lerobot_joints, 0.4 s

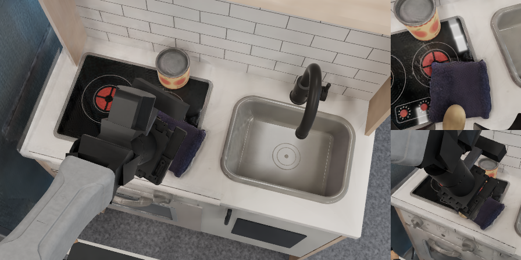R joints -5 79 44 -25 6 10, 289 -34 38, 49 -14 -86, -28 -96 0, 56. Camera 61 -181 874, 34 9 -94, 25 -97 0
{"j1.pos": -4.7, "j2.pos": 79.3, "j3.pos": 44.2, "j4.pos": -24.7, "j5.pos": 5.9, "j6.pos": 10.2, "grip.pos": 76}

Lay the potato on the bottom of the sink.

{"j1.pos": -5.0, "j2.pos": 81.1, "j3.pos": 43.4, "j4.pos": -21.9, "j5.pos": 5.3, "j6.pos": 9.3, "grip.pos": 75}
